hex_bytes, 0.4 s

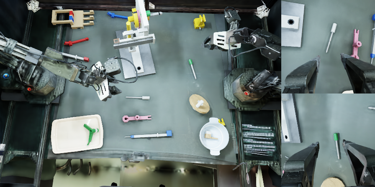R 276 827 443, -50 82 30, 87 48 13, 44. L -99 836 264, 60 80 4, 29 -17 -94, 38. Camera 972, -1 96 27, 100 1 0

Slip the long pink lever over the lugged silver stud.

8798B48387567D6A1D65B741A5C98782A67B99E687
